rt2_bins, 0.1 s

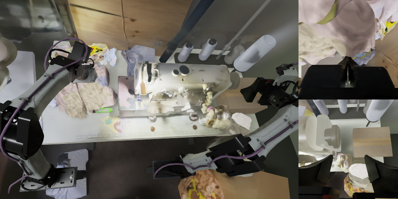R 272 -557 309, 83 -1 -55, -2 -100 -1, 87. L 432 101 125, 41 -5 -91, 91 1 41, 0. Camera 3 -3 852, 38 -19 -90, -8 -98 17

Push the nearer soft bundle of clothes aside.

0 128 128 128 128 128 128 0 130 126 131 126 126 128 255
